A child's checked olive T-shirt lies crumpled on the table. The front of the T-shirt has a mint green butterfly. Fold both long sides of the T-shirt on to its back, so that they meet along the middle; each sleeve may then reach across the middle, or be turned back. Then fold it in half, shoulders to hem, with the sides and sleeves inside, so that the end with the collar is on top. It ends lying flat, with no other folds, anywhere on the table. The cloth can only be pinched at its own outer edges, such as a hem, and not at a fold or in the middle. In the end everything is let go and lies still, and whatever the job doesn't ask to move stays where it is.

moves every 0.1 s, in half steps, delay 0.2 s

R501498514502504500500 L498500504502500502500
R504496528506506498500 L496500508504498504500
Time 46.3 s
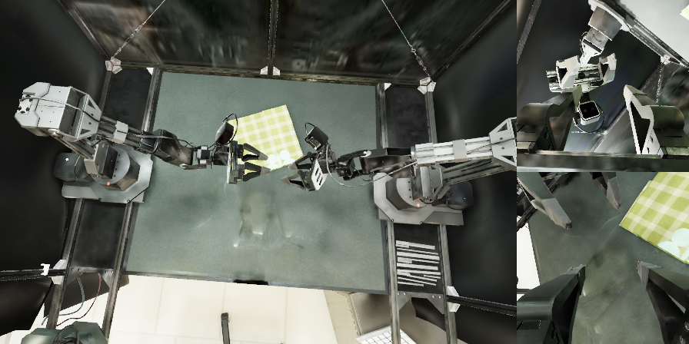C574 R519701307418557506541551576051 L508695312600508498497554584052

R510486564512514495500 L493496522508496508500
R514476593518522493500 L490488533513494511500
R524464625519530491500 L483484545517494515500
R532454638521532489500 L479482549519492519500
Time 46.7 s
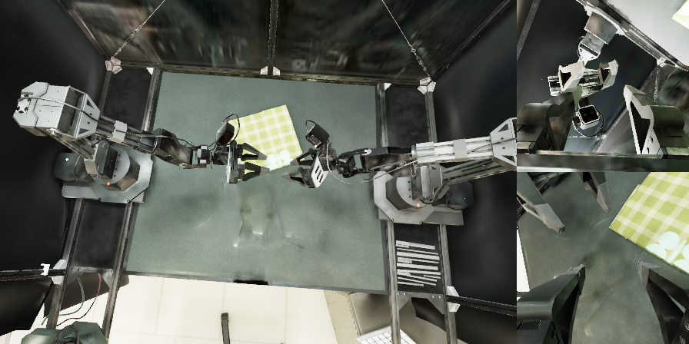C574 R521701314421560515547543577051 L507697314599515500493551586052

R549452641517532483500 L471480552519494523500
R560454637515532479500 L465482552520494525500
R576452624509528475495 L457478553520496525494
R587452613504522474495 L451474551520498527494
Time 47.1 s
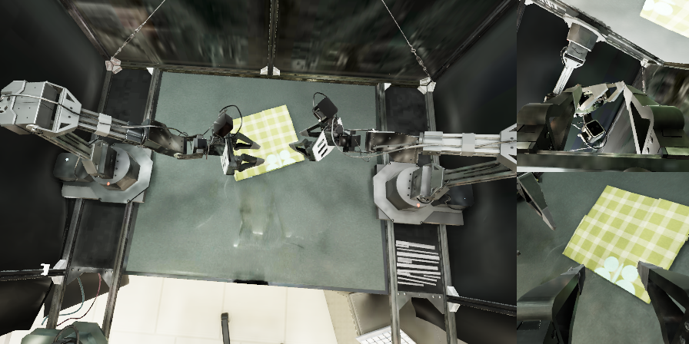C574 R530696338434566536565526571051 L501697323595530505483539591052

R600444592496514474495 L435474550522502533494
R607438576490506475500 L423470547522506537500
R607420546487490481500 L402466540522512541500
R603408520485476489500 L388466531519516543500
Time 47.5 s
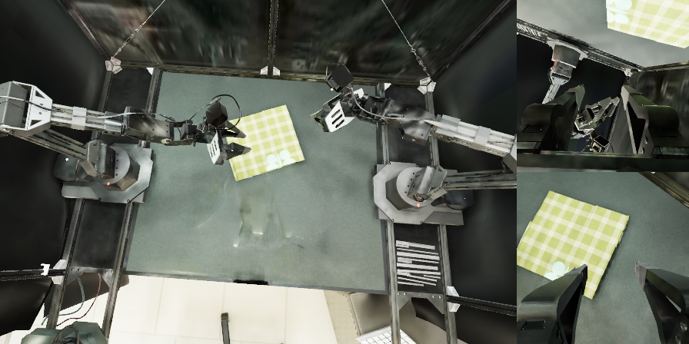C574 R548690355452578541573510567045 L489695330586549509477522595044

R586388491490458501494 L375466514511518541494
R571376474495446510494 L368466504511522541494
R549364455505438520495 L371468492508526538495
R537360448514434527500 L375468484506526534500
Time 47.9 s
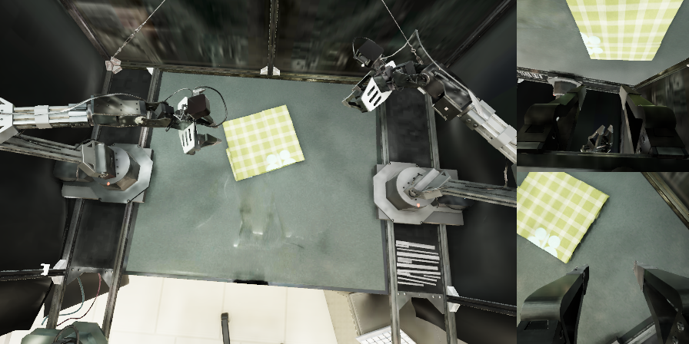C574 R565675355450583523555510583040 L466692334570571506486506599039

R523372447520440529500 L393472478504524526500
R517386451522446531500 L408476477503522522500
R508416461520460525500 L439480484501514514500
R503438476515474519500 L461482488500510508500
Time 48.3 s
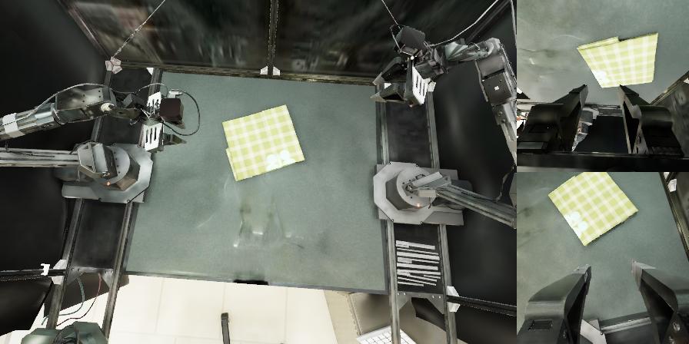C574 R571654346433574508518506598039 L445689330555583498502501600037

R497464488507486512500 L486484497
R496478494502494506500 L498486500
R498486500 L504488502
R498488502 L506488502
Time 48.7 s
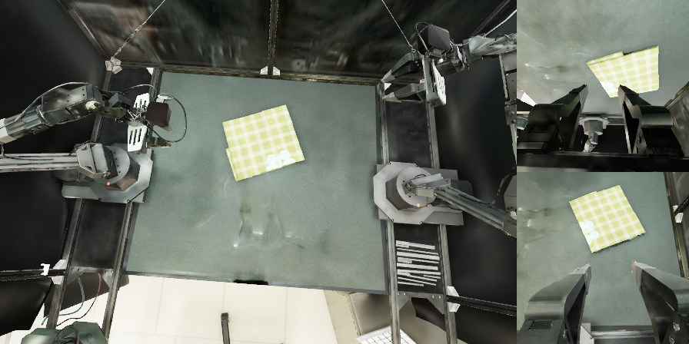C574 R572648343428569504506501600039 L439688328552586496506501600037

R496488502 L508488504
R496488504 L508488504
R498490502 L506492502
R498496504 L504498502
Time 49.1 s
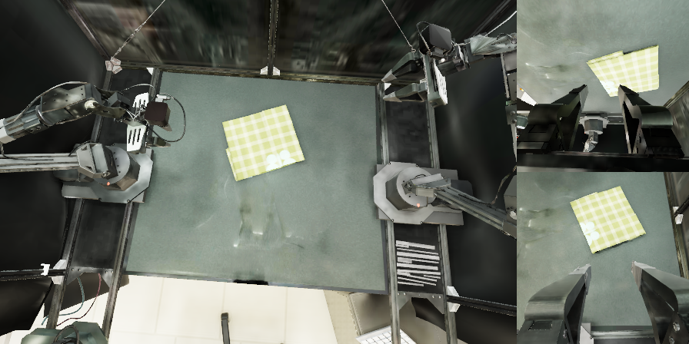C574 R572647343427569504506501600039 L440687328552585496506500600037

hold
hold
hold
hold
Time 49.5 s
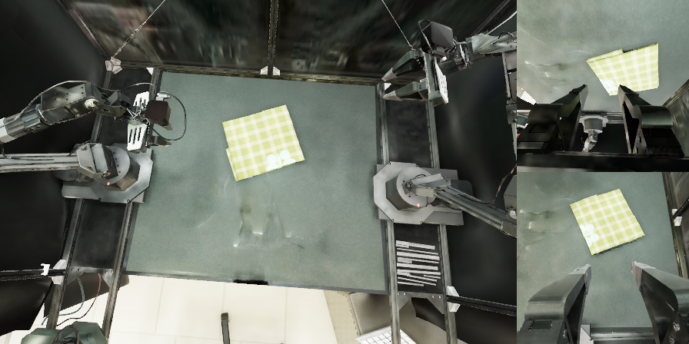C574 R572647343427568504506501600039 L440686328552585496506501600037

hold
R490510499500494496500
R478518495502486492500
R449540493501470482500
R427560488502456474500
R401580486508442465500
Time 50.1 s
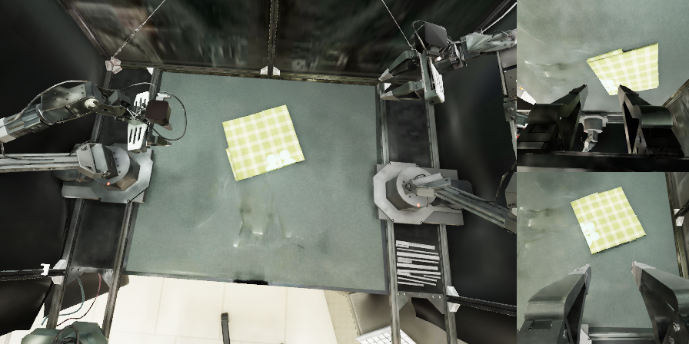C574 R568650343430571499500501600039 L440686328552585496506501600037

R391592487512436461500
R385596485518432461500
R385596487522432461500
R385596489526432464500
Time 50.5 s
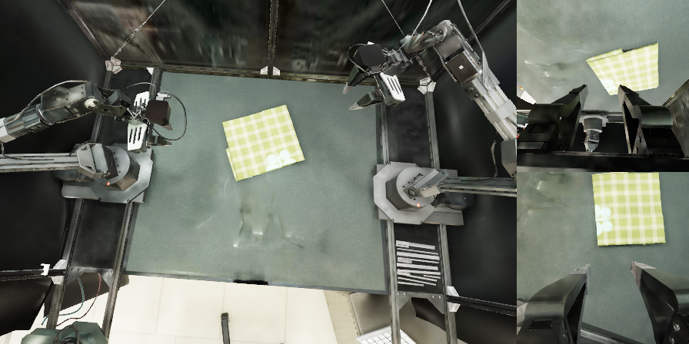C574 R550665342452585480463501593039 L440686328553585496506501600037

R385592489530432466500
R385592489534432470495
R385588489536430474495
R385586489539430478500
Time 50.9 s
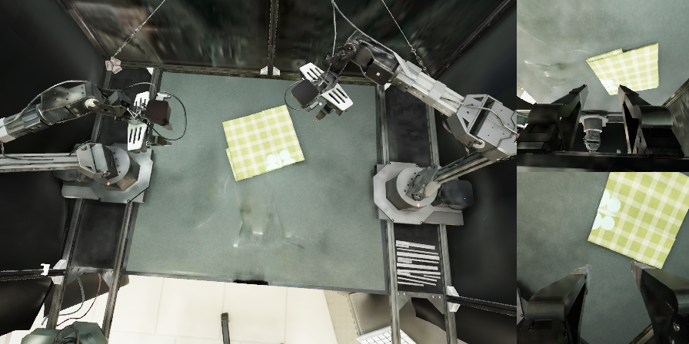C574 R529683341480596480428500570037 L440686328553585496506501600037

R385584491541432481500
R385580491543432485500
R383578491546432491500
R381574493546434497500
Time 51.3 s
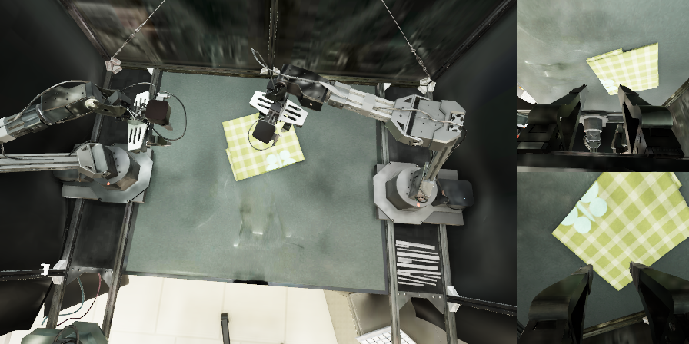C574 R508702340499600498406500533035 L440686328553585496506501600037

R379570493546434501500
R387566495542440505500
R398562496537448508500
R422546501527464510500
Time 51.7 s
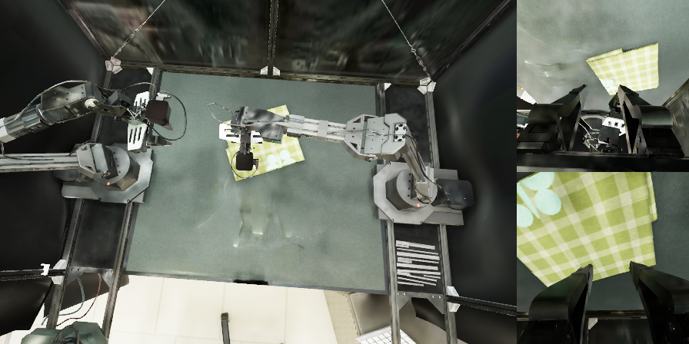C574 R487720339498598522400499493035 L440686328553585496506501600037

R442536503519476509500
R462512502512486507500
R476496501508492506500
R484478497506496506500
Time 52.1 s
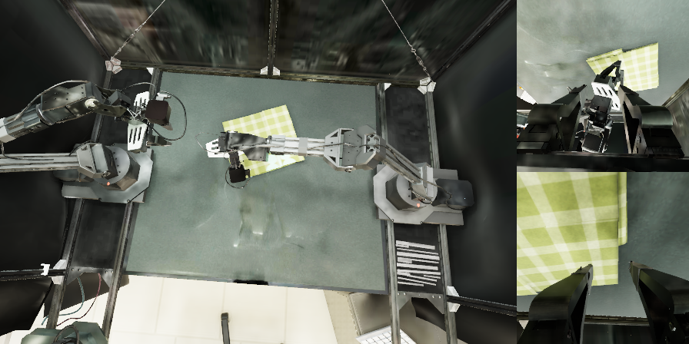C574 R477733340491595531403498477035 L440686328553585496506501600037

R490470495504496504500
R490466495504496504500
R492464494504496506500
R494466494504496506500
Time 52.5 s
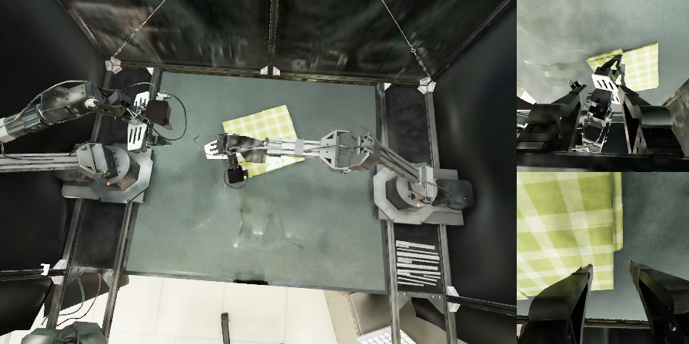C574 R476734340491594531403498476035 L440686328553585496506501600037

R496466494504496504500
R496468494
R498472496
R498476500
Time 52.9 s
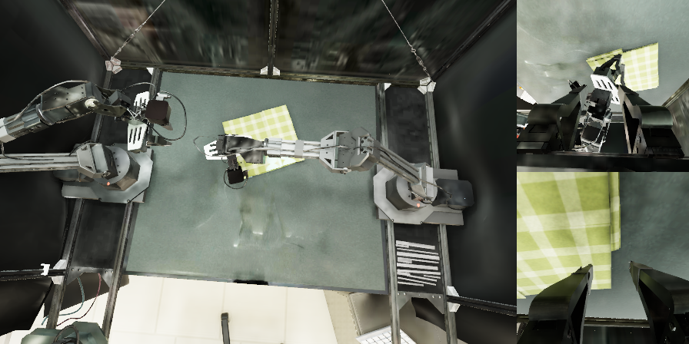C574 R475733340490594532403498475035 L440686328553585496506501600037

R498486502
hold
hold
hold
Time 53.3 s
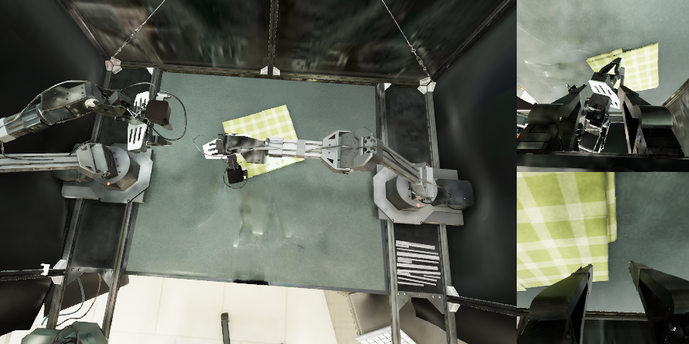C574 R475730340488594533403497474035 L440686328553585496506501600037

R505506490
R513512481
R516518471
R516518467
R511522477
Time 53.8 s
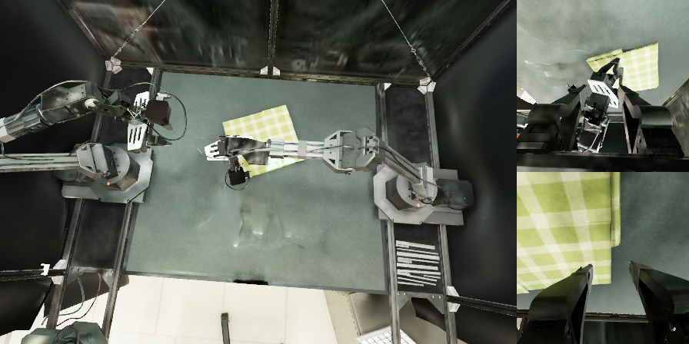C574 R477732337489594533403497474035 L440686328553585496506501600037

R505524490
R504530500
R504536502
R504536502
